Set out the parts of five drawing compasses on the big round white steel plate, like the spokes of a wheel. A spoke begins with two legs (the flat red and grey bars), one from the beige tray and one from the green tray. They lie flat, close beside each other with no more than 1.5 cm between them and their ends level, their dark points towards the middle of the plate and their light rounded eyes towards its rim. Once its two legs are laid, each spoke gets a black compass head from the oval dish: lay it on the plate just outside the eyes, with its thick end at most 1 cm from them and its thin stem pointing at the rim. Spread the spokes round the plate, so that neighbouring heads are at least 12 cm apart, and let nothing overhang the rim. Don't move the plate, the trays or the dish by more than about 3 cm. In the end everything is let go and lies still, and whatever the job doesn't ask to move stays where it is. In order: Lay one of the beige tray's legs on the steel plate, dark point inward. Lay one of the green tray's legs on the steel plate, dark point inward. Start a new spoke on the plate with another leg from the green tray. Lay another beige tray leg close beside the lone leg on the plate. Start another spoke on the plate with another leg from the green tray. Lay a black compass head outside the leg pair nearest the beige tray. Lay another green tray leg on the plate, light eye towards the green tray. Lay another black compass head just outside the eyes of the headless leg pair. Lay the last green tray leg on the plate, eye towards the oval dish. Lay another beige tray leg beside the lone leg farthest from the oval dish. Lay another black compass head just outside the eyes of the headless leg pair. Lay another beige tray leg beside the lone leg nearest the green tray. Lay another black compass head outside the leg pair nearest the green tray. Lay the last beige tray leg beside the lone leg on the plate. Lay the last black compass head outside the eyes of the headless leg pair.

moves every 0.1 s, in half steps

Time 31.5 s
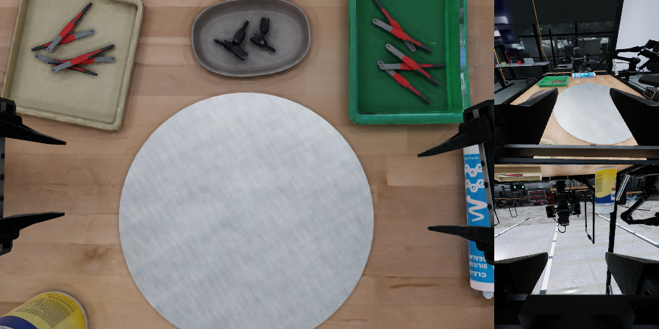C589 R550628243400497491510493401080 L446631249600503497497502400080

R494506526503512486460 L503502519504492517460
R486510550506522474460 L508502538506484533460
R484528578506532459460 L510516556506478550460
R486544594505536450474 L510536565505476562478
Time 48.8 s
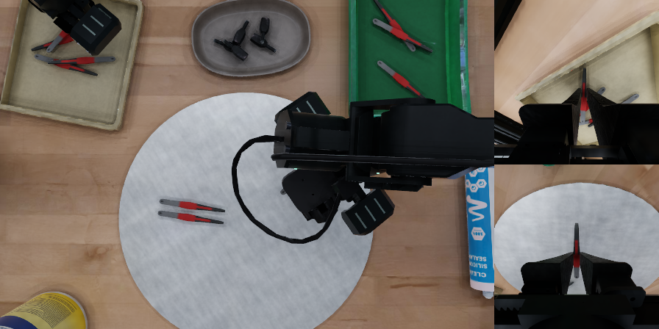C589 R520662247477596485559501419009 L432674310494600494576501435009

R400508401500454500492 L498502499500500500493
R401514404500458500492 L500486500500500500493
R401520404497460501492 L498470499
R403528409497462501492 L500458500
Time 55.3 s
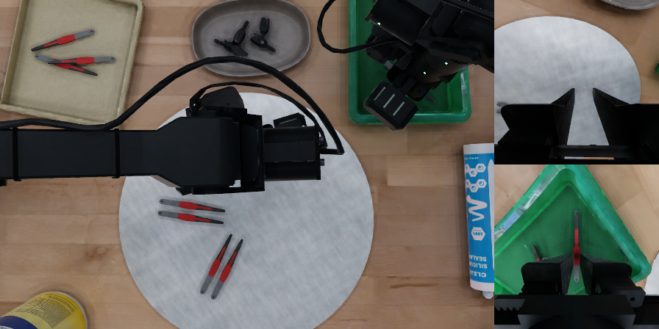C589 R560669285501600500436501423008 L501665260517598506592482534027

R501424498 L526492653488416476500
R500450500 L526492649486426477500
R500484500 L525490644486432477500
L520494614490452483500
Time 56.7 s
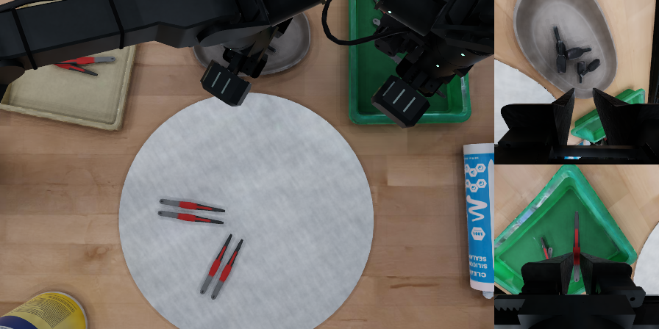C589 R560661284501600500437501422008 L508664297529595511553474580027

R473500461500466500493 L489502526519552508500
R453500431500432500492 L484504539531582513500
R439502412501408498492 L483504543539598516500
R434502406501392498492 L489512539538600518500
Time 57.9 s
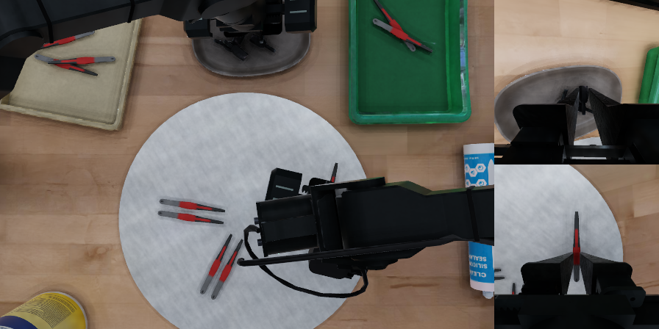C589 R528665237501600500599499486009 L506672308529595513596472496015

R440514413504384502492 L498504499499500502487
R439520410502390501492 L495488502500500500487
R438524408502396501492 L491472501500500500487
R450522426502422501492 L487460501
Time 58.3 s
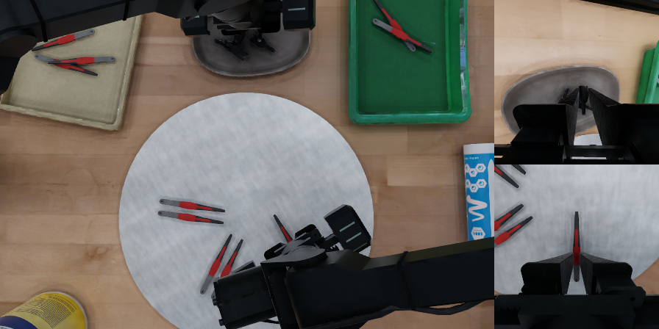C589 R516670219500600500582500557009 L505669308528595513596472496015

R461516443502444501492 L485454500
R481508473502474501492 L490470498
R495502491500492500492 L496490500
hold
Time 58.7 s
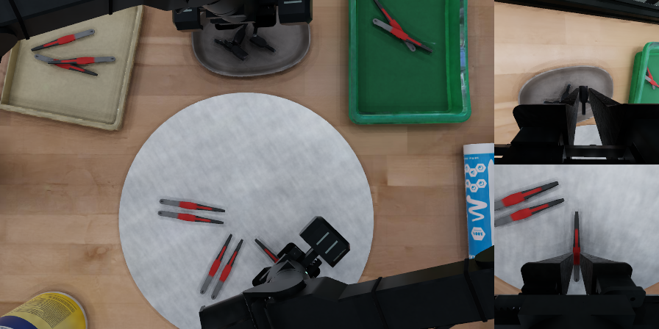C589 R512672214500600500571500570009 L504664308528595513596472496015

hold
hold
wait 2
R498508499 L487500479500510500490
R499518502 L477498456500522500490
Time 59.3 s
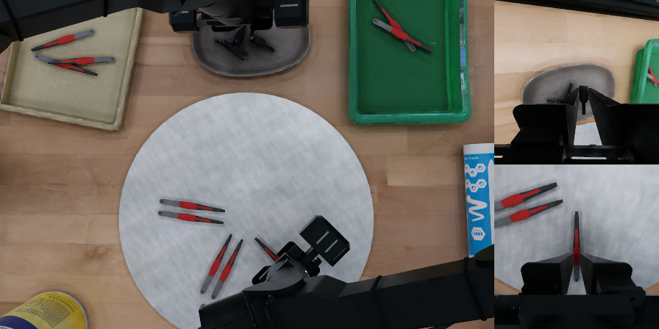C589 R512673215500600500571500570009 L502664306529595512596472492015

R502520501 L456500424502544501490
R500514500 L441500400503560499490
R500506500500500500514 L431506383505576498490
R500504500500500500508 L431504379507586492490
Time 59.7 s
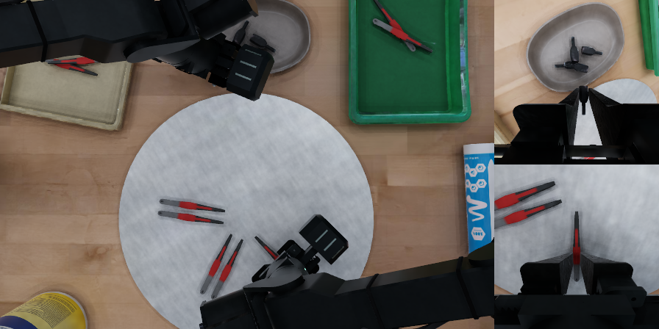C589 R512675215500600500571500570014 L490664286533594499583471452015

R501482503501504498506 L427506377510592487490
R502462505501506498500 L428508375509592482490
R518458540500530500500 L428512375511590479490
R532462576498554499500 L428512375512586475490
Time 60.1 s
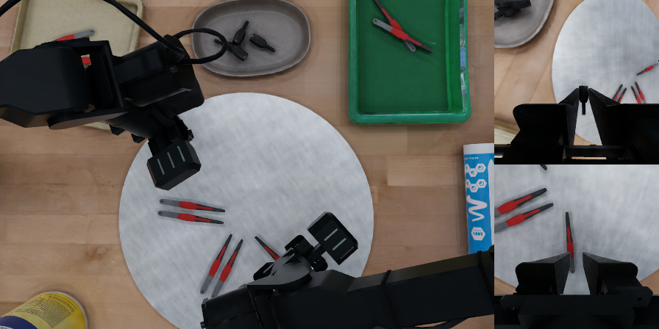C589 R515668219501600500580499560017 L475665261540590480533466412015

R542474608498582499500 L432516381512576475490
R548482621498596499500 L434522387511566474490
R552490621498604499500 L449520414508546480490
R546492616497606501500 L463516437506530485490
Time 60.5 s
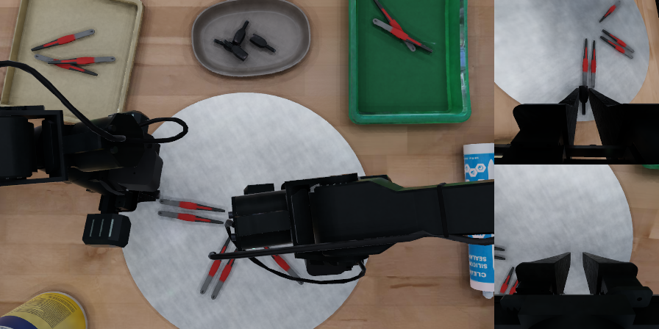C589 R523664240501600500600499506017 L464668242543585469491470405015

R545494611498606499500 L484506470503514493490
R544494609498606499500 L494502489
R544494609497606501500
R545494607497606501500
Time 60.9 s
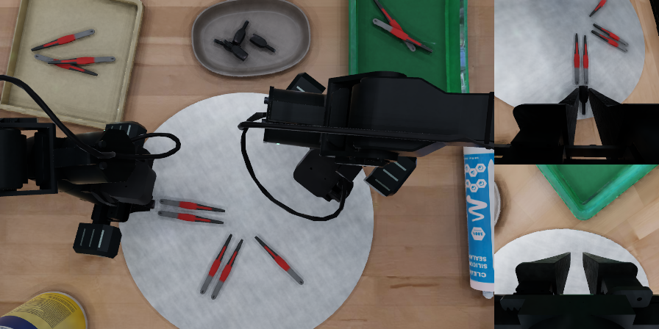C589 R531663262501600500578499437017 L462669239543584467485471406015

R546494609498606499500
R545494611498606499500
R548496615497606501500
R550496622499606502500
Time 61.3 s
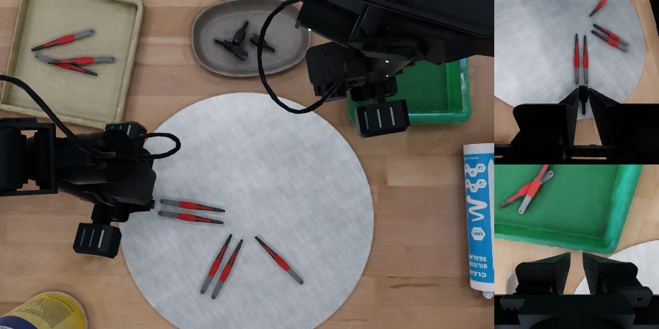C589 R541661287501600500505500400017 L462669239543584467485471406015

R547498618500596500500
R545500613500584500500
R536502586500560500500
R527502565499540502500
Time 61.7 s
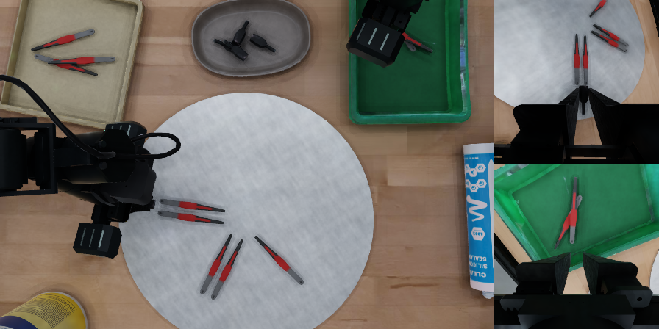C589 R549661307501600500454501411017 L462669239544584467485471405015

R511502531499518502500
R503502508
hold
hold
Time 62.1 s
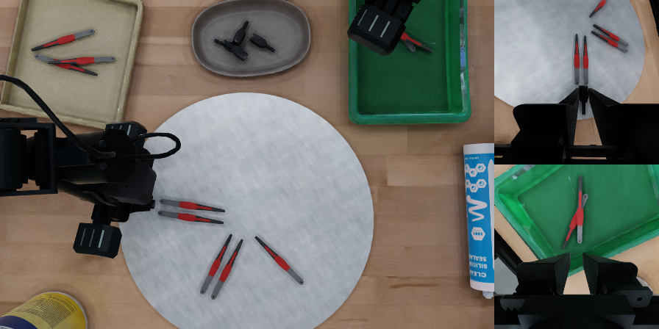C589 R550662309501600500450500413017 L462669239544584467485471405015

hold
hold
R501530492 L499512497500500504490
R503558486 L497522492501500509490
R505564489 L499520493501500507490
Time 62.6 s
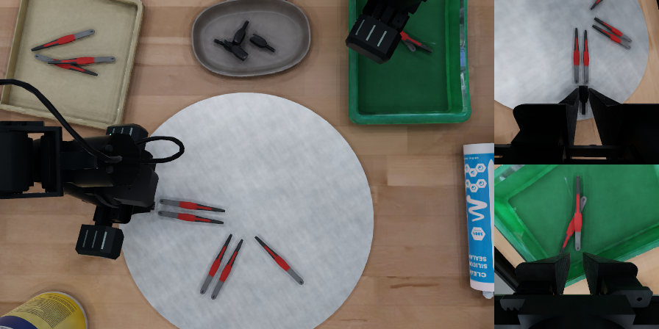C589 R551669308501600500450500413017 L461671238541585468485471405015

R502554494 L500516496
R499536497 L501508498500500500514
R500524500 L500504500500500500509
R500510500498500499483 L499478508500500500506
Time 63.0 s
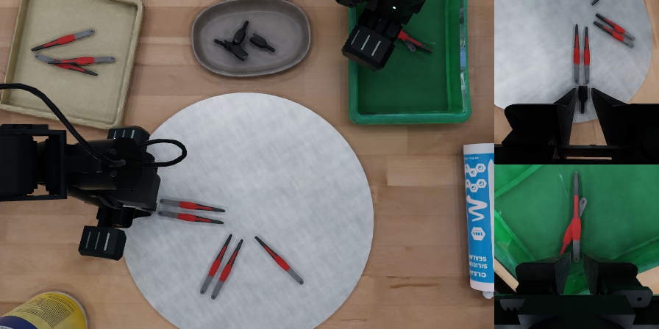C589 R551675307501600500450500413013 L462672238540586468486471405023

R500504500501500498483 L500456515502502501500
R498500499500500500492 L526454563514510502500
R500500500500500500492 L548468604528520505500
R503478499500500500492 L562482633537528511500
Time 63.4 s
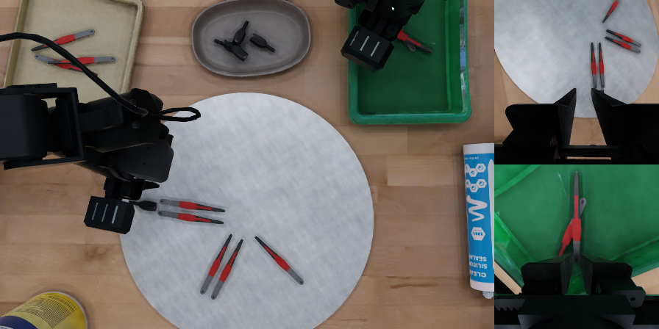C589 R551675307501600499450500413009 L468665252535590474477482404023

R500454500 L565492637542534515500
R500432500 L567496642543538517500
R500424500 L567494642543538517500
R500452500 L566494639537536520500
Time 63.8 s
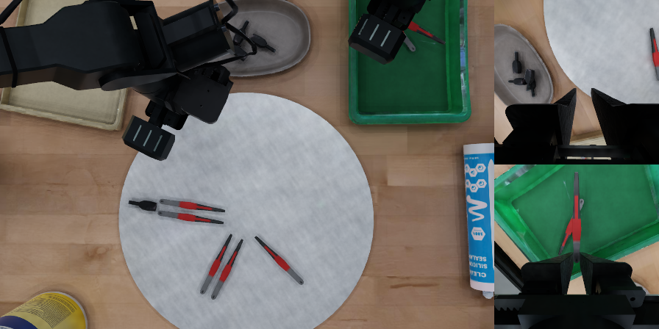C589 R551663307501600499450500413009 L482664279520598493454503412023

R500484500 L565494637533534520500
L551494607524526516500
L540496581515518510500
L518500540507508505500
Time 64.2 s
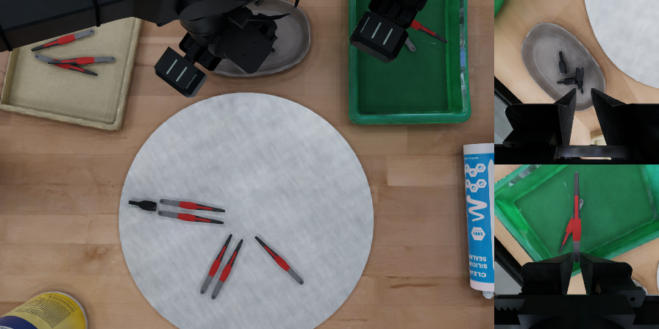C589 R551662307501600499450500413009 L492663299511599504439510421023

L508500512
hold
hold
hold
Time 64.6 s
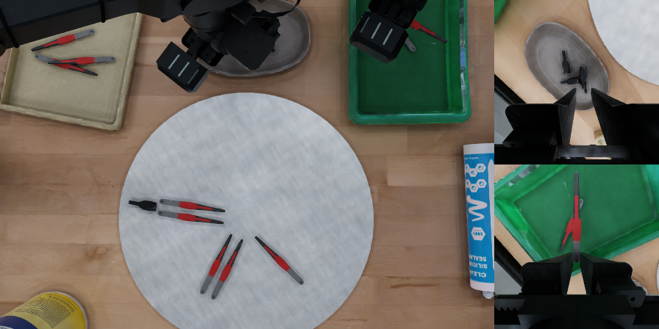C589 R551662307501600499450500413009 L492664300511599505438510422023

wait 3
R510496476500516500492 L519510484500504500500
R518490451498530499492 L540522471502508501500
R521486411497562501492 L534532475502508501500
R521486385498584504492 L516540493
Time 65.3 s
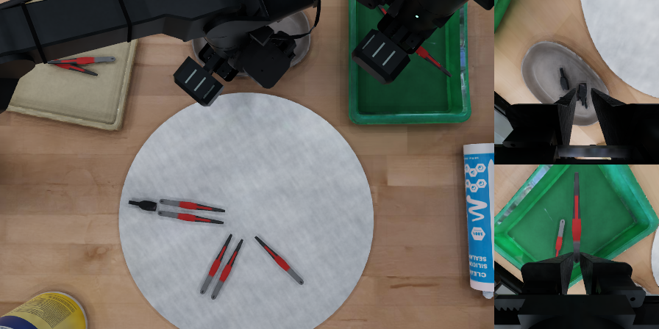C589 R555659295501600499427501431009 L498668295511599505435511425023

R503492370498604504492 L502534505
R488500370497612503492 L502524501
R469506375497616503492 L503510499500500500478
R460510382495618502492 L501506498500502500478
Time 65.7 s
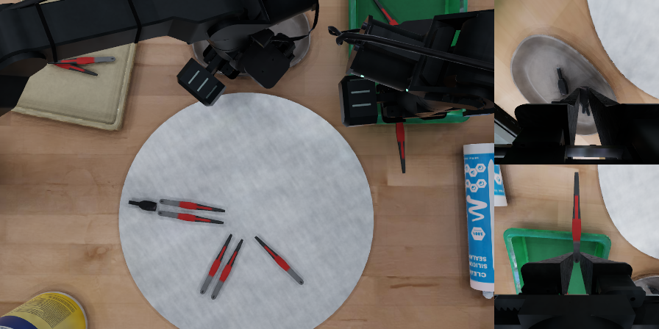C589 R551659269501600500400501503009 L498673296511599505435511425013

R444520389495618502492 L498502499500500500488
R432528392497618503492 L498502499500500500488
R416538405497608501492 L498486499500500500488
R407544421497600501492 L494474498
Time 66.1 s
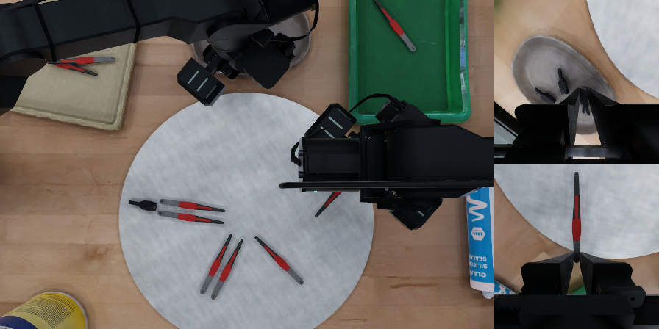C589 R537666249502600500431501573009 L498671296511599505435511425013

R420540448497572501492 L495460496
R437532464497550501492 L495452496
R467516485499522502492 L497470497
R490504494499508502492 L499488497
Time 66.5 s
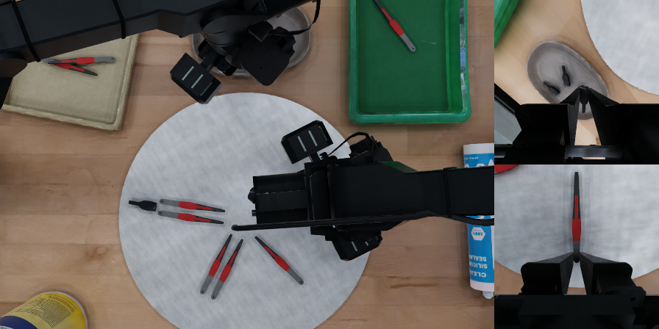C589 R527672243501600500456501590009 L497664296511599505435511425013

hold
hold
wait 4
R500508500
R500518500
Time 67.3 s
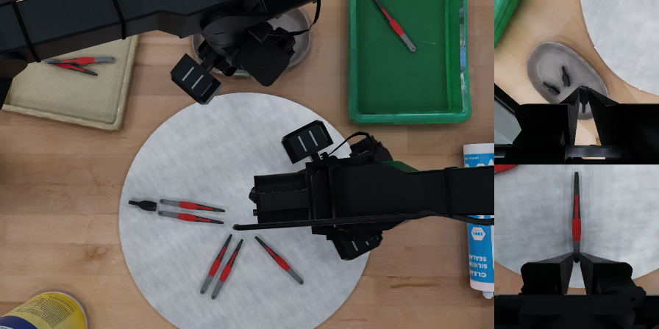C589 R528673243501600500456501590009 L497664295511599505435511425013

R500518500
R498514499
R498506499500500500514 L481500477500490500490
R500502500500500500508 L464500457501480498490
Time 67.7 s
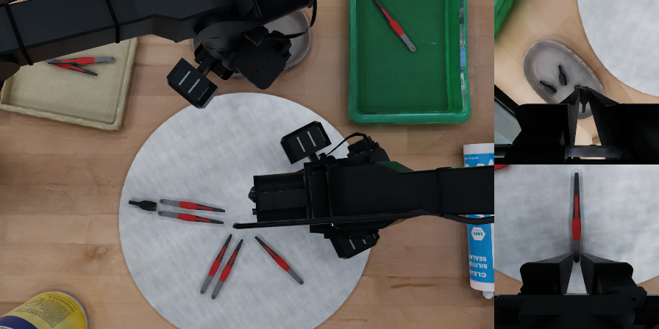C589 R527675243501600500456501590014 L495664293510599505438511422013

R504478502500496500506 L441502418502460496490
R507456503500492500500 L426500394503444493490
R550448516502466501509 L432502371505430489490
R594452530503444499509 L444502363506422485490
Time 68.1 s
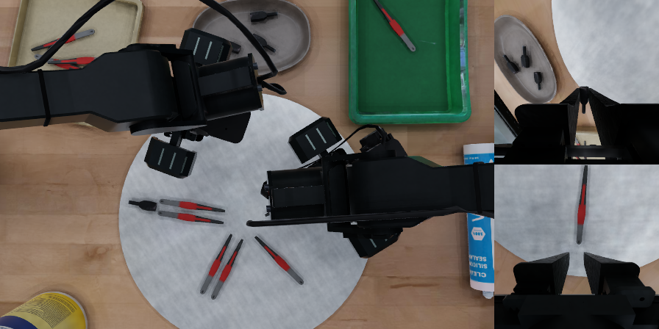C589 R533667245500600499443501582022 L481664271511598515474517405013

R615464562503420497506 L460502354506418481490
R612472585503408499500 L470504352505414478490
R600482610503398499500 L478502348503414476490
R587484620504392500500 L479502349504416474490
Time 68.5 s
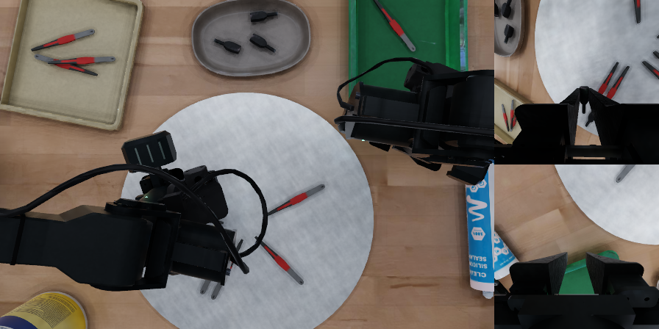C589 R554661263501600499405501531025 L475664242513595529534524409013

R571488633505394498500 L493506348505420472490
R560492639503394497500 L503508350504422469490
R534500639503404497500 L524512356503432471490
R515508638503414499500 L538512364503438471490
